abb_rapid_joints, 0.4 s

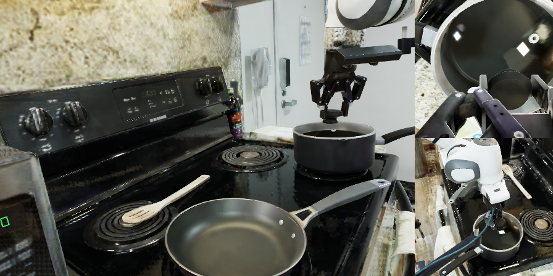R joints -22 -5 -1 -132 -4 136 25, 495 -219 202, 10 -11 -99, 70 72 -1, 55. Camera 301 557 364, 61 -75 -26, -79 -61 -9
MoveAbsJ [-21.5,-4.9,-1.1,-132.1,-4.4,136.4,24.6], vmax, fine, tool0;
g_MoveTo 54.7;

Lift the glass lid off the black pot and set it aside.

MoveAbsJ [-21.6,-6.4,-1.2,-128.8,-3.9,131.9,24.4], vmax, fine, tool0;
g_MoveTo 14.6;
